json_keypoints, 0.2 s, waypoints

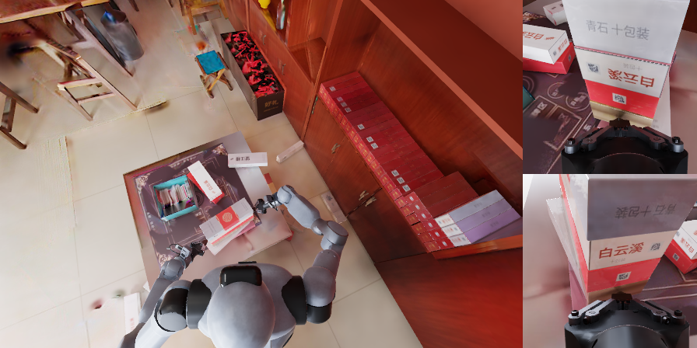R 457 8 119, -8 70 -71, 96 24 13, 0. L 295 255 121, 57 -40 -72, -59 -81 -1, 0. Camera 40 -42 1551, 42 -2 -91, -4 -100 0
{"right": {"points": [466.3, -76.4, 203.5, 447.0, 5.7, 117.6, 466.2, 10.5, 120.2]}, "left": {"points": [226.5, 303.5, 207.1, 289.1, 247.1, 121.1, 300.9, 263.2, 121.4]}}

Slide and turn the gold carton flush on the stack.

{"right": {"points": [451.3, -37.5, 208.1, 421.9, 45.5, 126.0, 440.6, 52.2, 128.5]}, "left": {"points": [211.9, 285.9, 220.8, 280.4, 227.7, 140.7, 291.5, 244.4, 140.6]}}
